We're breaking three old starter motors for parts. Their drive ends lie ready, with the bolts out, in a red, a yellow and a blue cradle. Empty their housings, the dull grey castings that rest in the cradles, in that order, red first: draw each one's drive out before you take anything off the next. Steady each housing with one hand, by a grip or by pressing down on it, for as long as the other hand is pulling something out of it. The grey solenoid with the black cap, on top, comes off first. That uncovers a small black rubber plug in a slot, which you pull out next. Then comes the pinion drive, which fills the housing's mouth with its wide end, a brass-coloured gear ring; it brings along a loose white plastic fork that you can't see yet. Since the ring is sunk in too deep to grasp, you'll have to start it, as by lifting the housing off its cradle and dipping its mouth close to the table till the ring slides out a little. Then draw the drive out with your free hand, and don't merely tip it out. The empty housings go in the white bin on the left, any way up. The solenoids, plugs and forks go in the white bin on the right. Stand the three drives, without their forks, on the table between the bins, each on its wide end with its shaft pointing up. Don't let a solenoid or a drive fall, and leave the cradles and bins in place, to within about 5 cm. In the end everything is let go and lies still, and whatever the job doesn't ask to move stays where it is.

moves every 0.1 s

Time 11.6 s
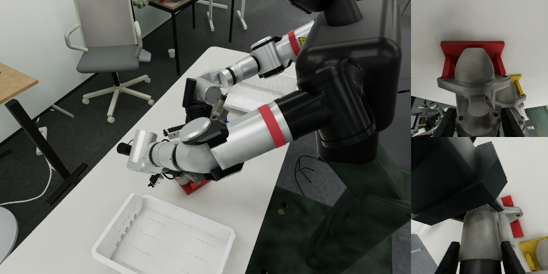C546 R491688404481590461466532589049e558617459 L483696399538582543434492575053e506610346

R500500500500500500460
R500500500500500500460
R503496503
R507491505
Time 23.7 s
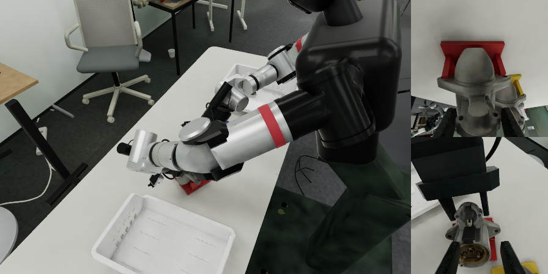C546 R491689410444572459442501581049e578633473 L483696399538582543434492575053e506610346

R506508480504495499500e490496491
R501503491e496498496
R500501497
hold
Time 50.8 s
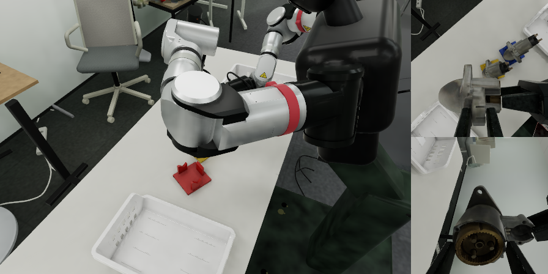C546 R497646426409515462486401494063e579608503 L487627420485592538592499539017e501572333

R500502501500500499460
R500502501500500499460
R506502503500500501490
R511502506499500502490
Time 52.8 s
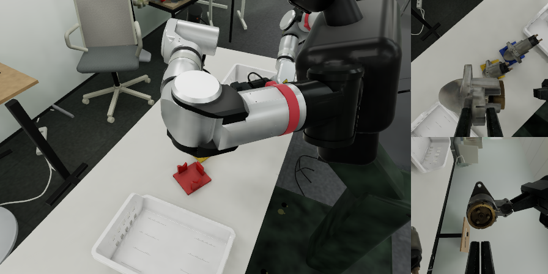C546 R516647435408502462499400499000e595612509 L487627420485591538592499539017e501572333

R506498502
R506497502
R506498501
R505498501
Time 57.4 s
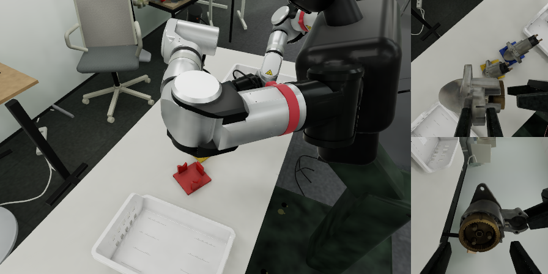C546 R502646429409516462485401494073e584608506 L487627420485591538592499539017e501572333

R495501497
R495501497
R496501498
R496501498
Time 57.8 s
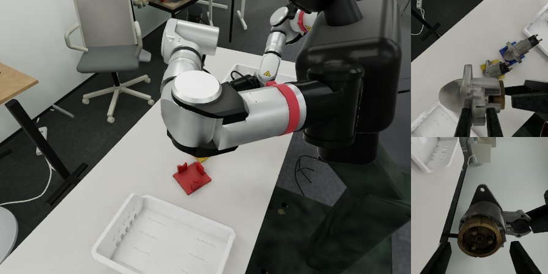C546 R500646428409516462485401494073e582609505 L487627420485591538592499539017e501572333

R496501498
R496501498
R497501498
R496500498
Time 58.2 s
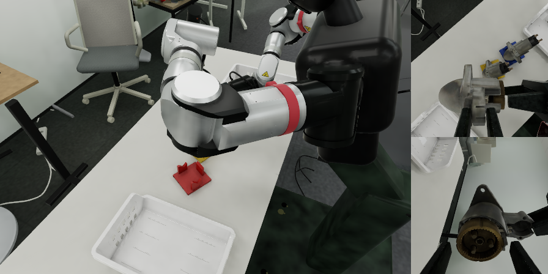C546 R499647427409516462485401494073e581609504 L487627420485591538592499539017e501572333

R496500498
R496501498
R496501498
R496501498
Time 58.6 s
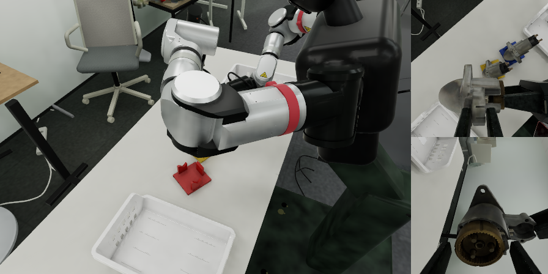C546 R497647427409516462485401494073e580609503 L487627420485591538592499539017e501572333

R497500499
hold
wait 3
R500501500
R500502500
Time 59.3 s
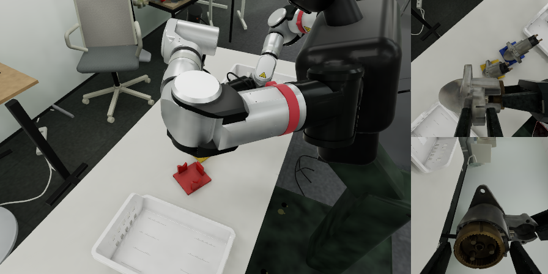C546 R497647427409516462485401494073e580609503 L487627420485591538592499539017e501572333

R500502500500500500460
R500501500500500500460
R501503501500500499460
R501503501500500499460
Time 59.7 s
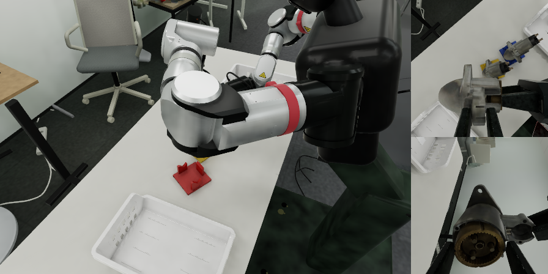C546 R496646426409515462486401494063e580610503 L487628420485592537592499539017e501572333

R501503501500500499460
R506503503500500500490
R512502505499500502490
R515502507499500503490
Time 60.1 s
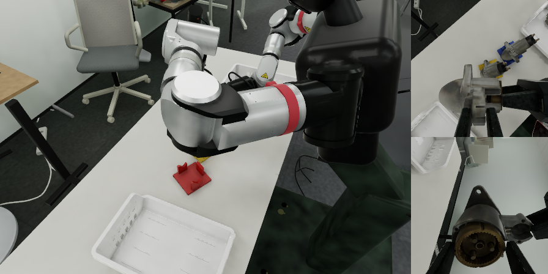C546 R499646427409513461488401495062e582610504 L488627421486591538592498538017e501572333

R516503507499500503490 L495499498
R515502507499500503460 L498500498
R516502506498501503460 L498500498
R515502506498501504460 L499501498
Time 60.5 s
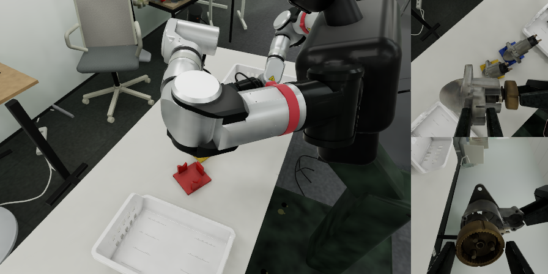C546 R505647430408508461493400497062e588612506 L487627420485591538592499539017e501572333

R515501506498500504490
R514500507499500504490
R511498506499500504490
R511496505499500503490
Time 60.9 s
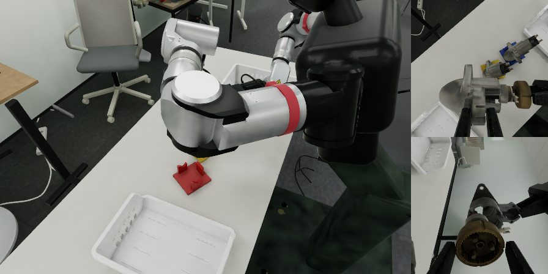C546 R510648432408504461496400499062e593614507 L487627420485591538592499539017e501571333

R511495505
R510494505
R509494504
R508494504
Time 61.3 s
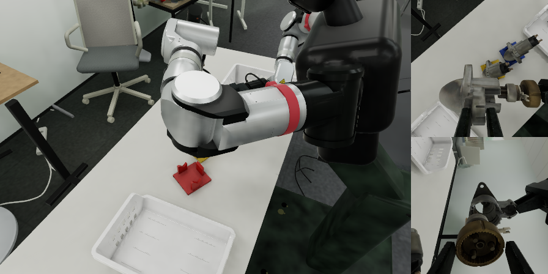C546 R514649434408504461496400499062e596613509 L487627420485591538592499539017e501572333

R508494503
R506494502
R505494502500501503490
R504493502500500503490
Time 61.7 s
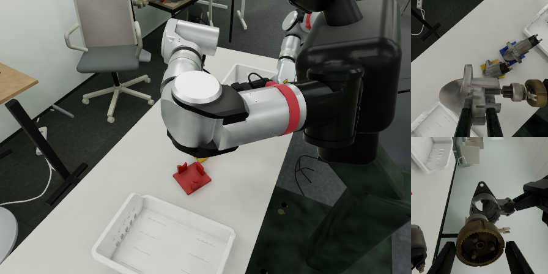C546 R517649435408503461497400499062e598613510 L487627420485591538592499539017e501572333

R505493501
R504494501
R504494501
R503493501
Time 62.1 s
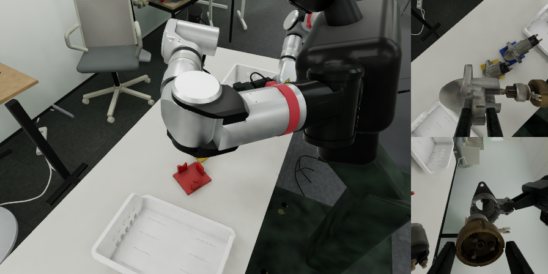C546 R519649436408503461497400499062e599612510 L487627420485591538592499539017e501572333

R503493501
R503493501
R503494501
R503493501499501503490
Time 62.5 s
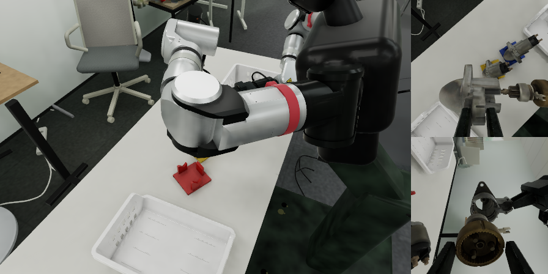C546 R521649437408503461497400499062e600612511 L487627420485591538592499539017e501572333

R503493501
R503494500
R503494501
R503493501
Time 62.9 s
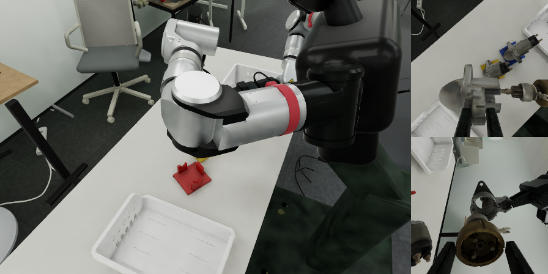C546 R522649437408502462498400499062e601612511 L487627420485591538592499539017e501572333

R503493501
R501493500
R500494500
R499493499
R499493499
R499493499
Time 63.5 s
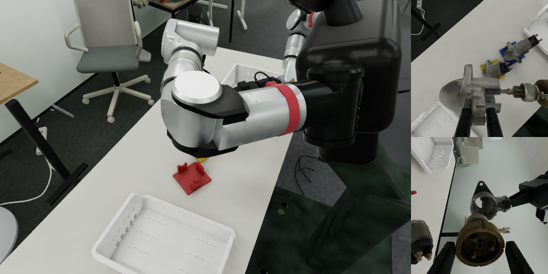C546 R523649438408502462498400499062e602611511 L487627420485591538592499539017e501572333

R499494500
R499495500
R499497500
R499497500
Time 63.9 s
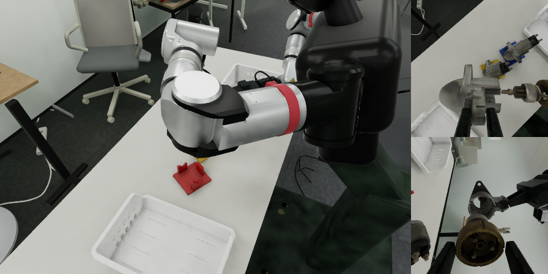C546 R523647438408501462499400500062e602611512 L487627420485591538592499539017e501572333

R499498500
hold
hold
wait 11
L497503498500499499490e500502499
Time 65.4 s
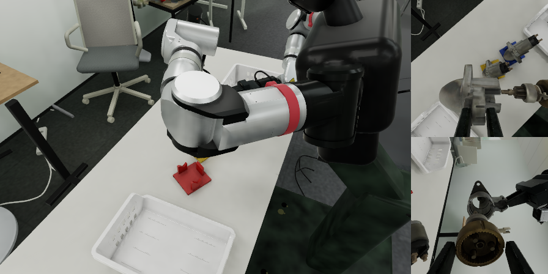C546 R523647438408501462500400500062e602611512 L487627420485592538592499539017e501572332

L488512490499497496490e501508495
L477523477497495492490e502515490
L468535463496492488490e504521484
L465545449496490486490e507525479
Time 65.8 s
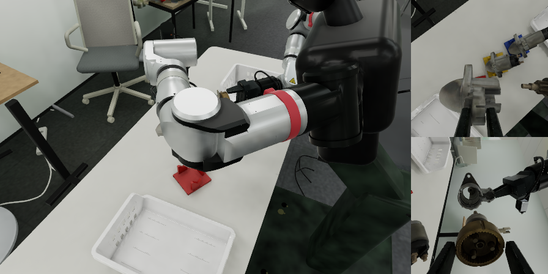C546 R523647438408501462500400500062e602611512 L478638409495594534588488545017e503578328

L466552437496488485490e510526476
L470555426496487485490e513525475
L477554420497487486490e515522474
L485549419497487488490e516518476
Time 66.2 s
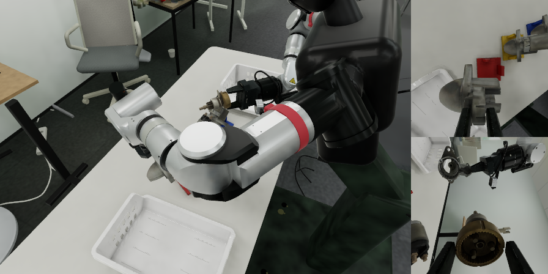C546 R523647438408501462500400500062e602611512 L467660380508595531577474559017e508588319

L492541426497488490490e515514479
L497530441498491493490e512510484
L500517463499494496490e508505490
L501505485500497498490e503501495
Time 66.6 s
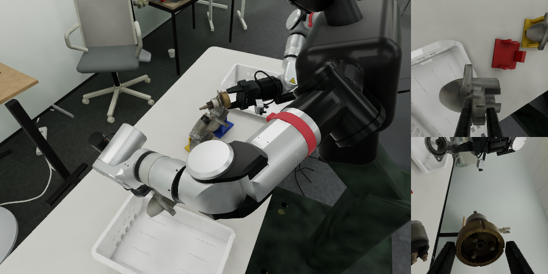C546 R523647438408501462500400500062e602611512 L467670360513595530567469567017e512592313

L500500497
hold
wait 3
L495505495499501502490e500502501
L483521484496505507490e499509505
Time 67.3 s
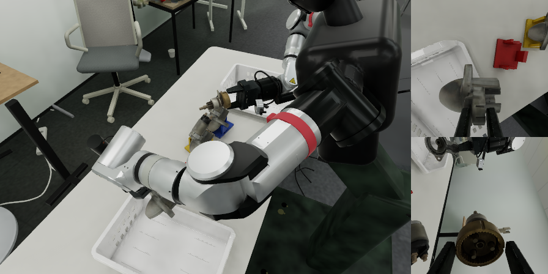C546 R523647438408501462500400500062e602611512 L466671359512595530568470567017e512592313

L472539469491509512490e498518511
L470549457487513514490e498524515
L474549453485515513490e499525516
L483542457485514509490e500521515
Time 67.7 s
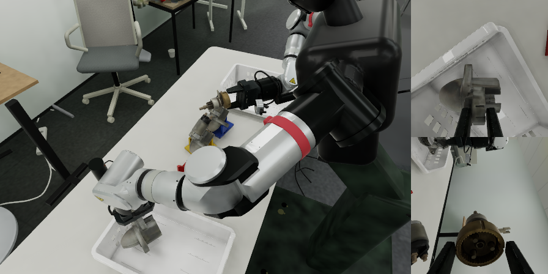C546 R523647438408500462500400500062e602611512 L453690340496599510584498554017e512600318

L492527472490509504490e500514511
L497511490496504501490e500506506
L498502499
L499500500
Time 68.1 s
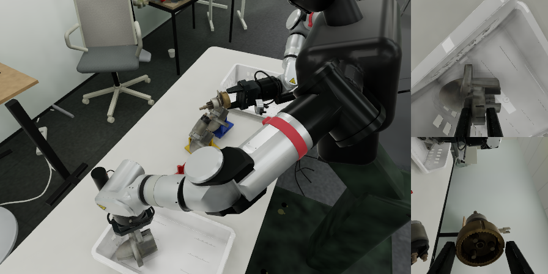C546 R523647438408500462500400500062e602611512 L451695335494600504587503549017e511604321

hold
hold
hold
L500500500499500500535
L500500500500500500535
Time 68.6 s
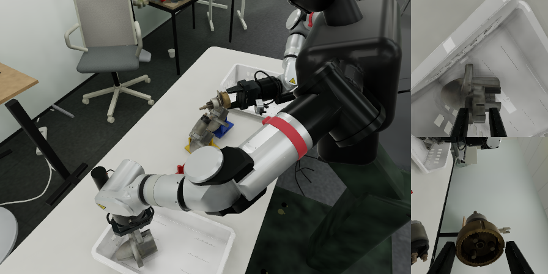C546 R523647438408500462500400500062e602611512 L451695335494600503587503549023e511604321

L501500500500500500527
L501501499500500500507
L501501500
hold
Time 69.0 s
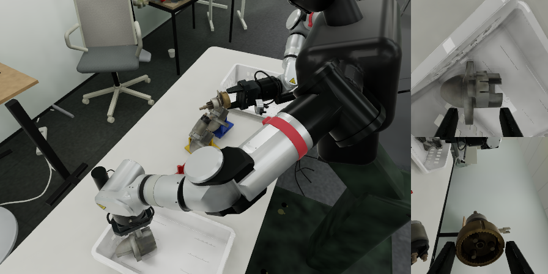C546 R523647438408500462500400500062e602611512 L451695335494600504587503549050e511603320

hold
L500494500
L500488499
L501485499
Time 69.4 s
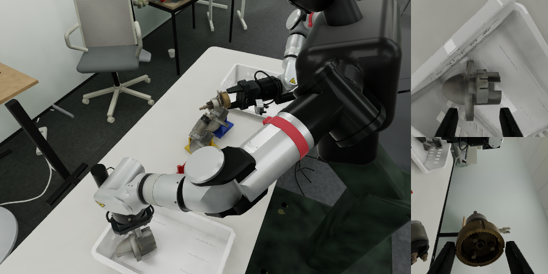C546 R523647438408500462500400500062e602611512 L451692335494600504587504548050e511602319

L501485499
L501486500
L500492499
L500498500
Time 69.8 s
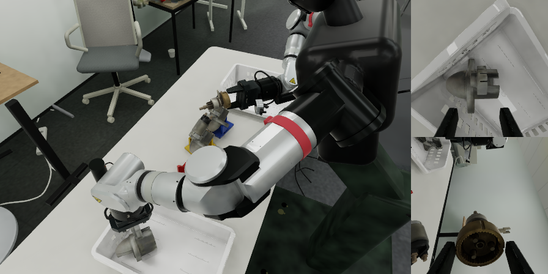C546 R523647438408500462500400500062e602611512 L451688335494600504587504548050e512599317

hold
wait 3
L506501512503498497500e499503503
L520503543512494489500e497511512
L538501583523492479500e496521523
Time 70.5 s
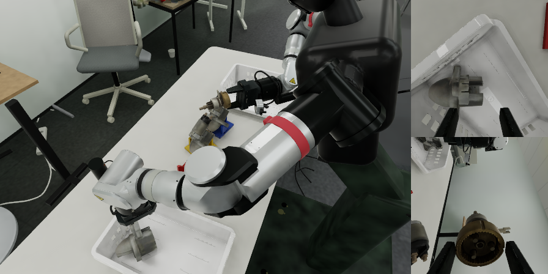C546 R523647438408500462500400500062e602611512 L458688347505599515584487553050e511602320

L553489614532492470500e496527534
L562469628538494464500e497529541
L563450622539498463500e500527543
L557438602537502466500e502523541
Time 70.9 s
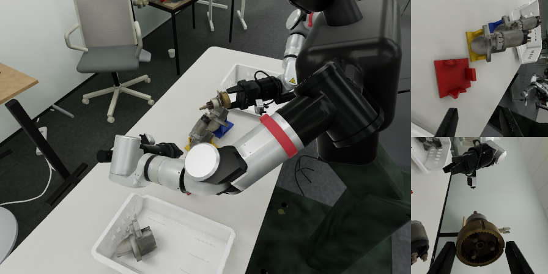C546 R523647438408500462500400500062e602611512 L482673396546563562558426533050e510613335

L544441572531504473500e503517533
L525460541520503483500e503510522
L509484516507501493500e501504510
L501496504
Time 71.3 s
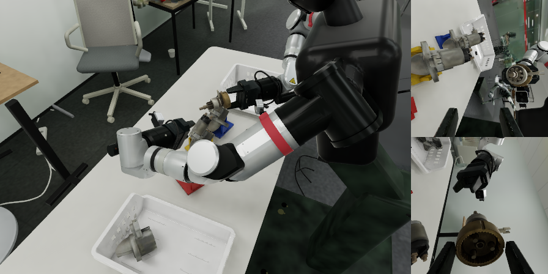C546 R523647438408500462500400500062e602611512 L491660411558536573541410512050e511617344

hold
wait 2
L509494511503498491500e503505507
L527480533510496469500e510516525
L539471545514496453500e516523541
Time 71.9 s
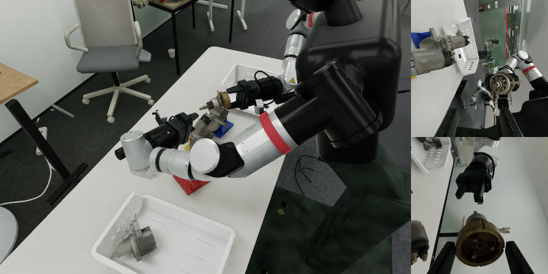C546 R523647438408500462500400500062e602611512 L497654419562511577513401504050e512620349

L531475537512498461500e516519535
L514489517506499483500e509509515
L503497504501499497500
L500501500
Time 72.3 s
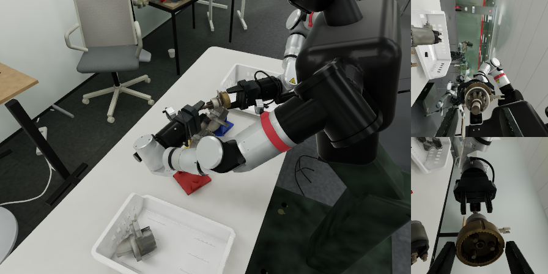C546 R523647438408500462500400500062e602611512 L503649426561490578489401496050e516624356

hold
hold
hold
hold
L502500502
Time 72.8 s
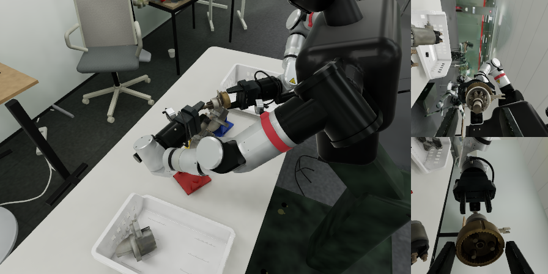C546 R523647438408500462500400500062e602611512 L503650426561490579489401496050e516625356

L504500505
L505500505
L505500504
L504500504
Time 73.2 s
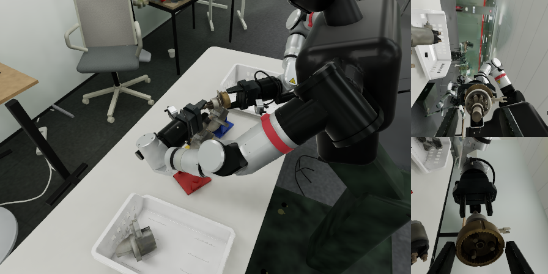C546 R523647438408500462500400500062e602611512 L505649428561490578490401496050e517626354

L504500504
L504500503
L503501503
L503501503
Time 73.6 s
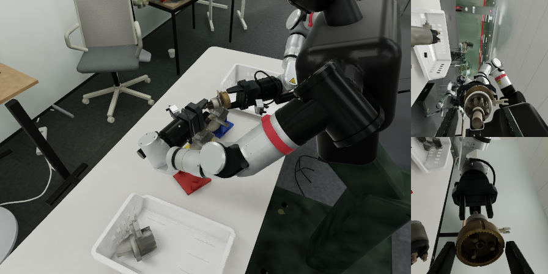C546 R523647438408500462500400500062e602611512 L506649429561490579490401496050e518627354

L503500503
L503500503e497497497
L502501502e496496497
L502502501
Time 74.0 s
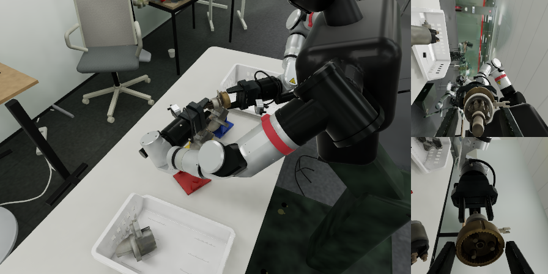C546 R523647438408500462500400500062e602611512 L507649430561490579489401496050e518626353

L502500502
L502500503
L502501503
L503500503
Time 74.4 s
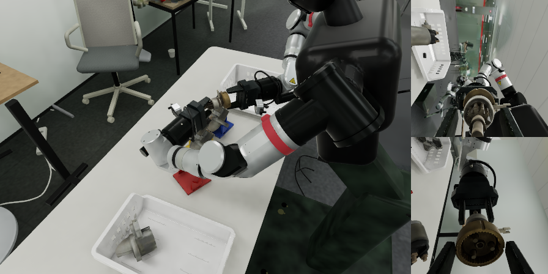C546 R523647438408500462500400500062e602611512 L508649432561490579490401496050e518627353

L503500503
L502501501500500499460
L501501500500500499460
L500501500500500500465
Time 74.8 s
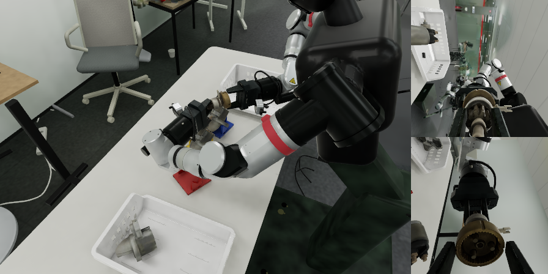C546 R523647438408500462500400500062e602611512 L508649432561490579489401496028e518627352

L500500500500500500474
L500500500500500500473
L500500500500500500474
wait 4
R500500500500500500517
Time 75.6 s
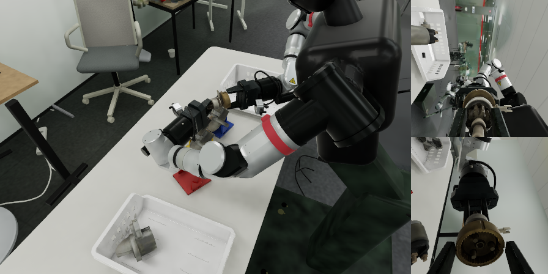C546 R523647438408500462500400500062e602611512 L508649432561490579489401496028e518627353

R500500500500500500517
R500500500500500500515
R501503500
R501503500
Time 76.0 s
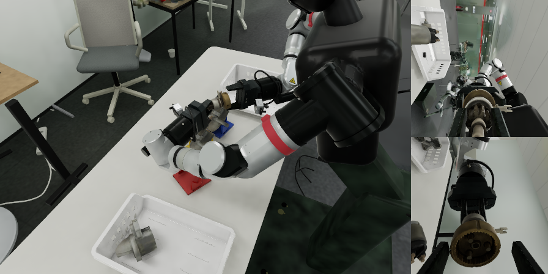C546 R523646438408500462500400500078e602611512 L509650432561490578489401496028e518627352

R501502500
R501502500
R501502500478500491500
R500501500456500482500
R500500500451500481500
R500499500451500481500
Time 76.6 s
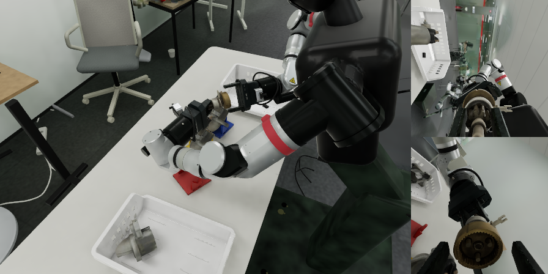C546 R523647437408500461476421557078e603612512 L508649432561490579489401496028e518627353

R500500500450500480500
R500499501451500481500
R497495499469501485500
R493491498488502488500
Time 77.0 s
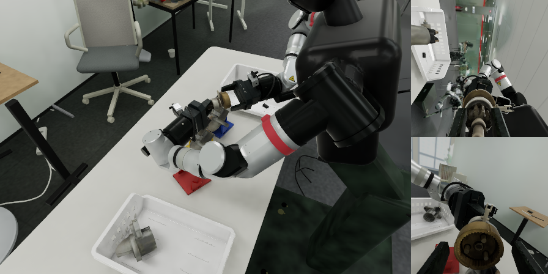C546 R522647437408505462462472588078e604611512 L508649432561490579489401496028e518627353

R492486497494502491500
R492486496493502491500
R492486496492502490500
R493486496494501492500
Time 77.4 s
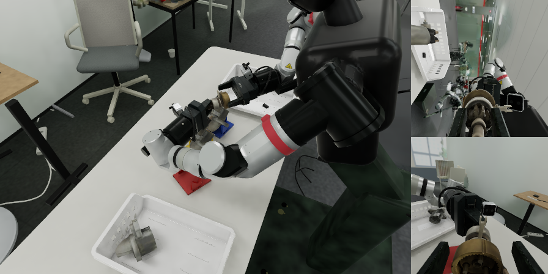C546 R519643436408515464462487592078e601607513 L508649432561490579489401496028e518627353

R492486496494501492500
R491486496493502490500
R491485497494502492500
R490488496497500497472
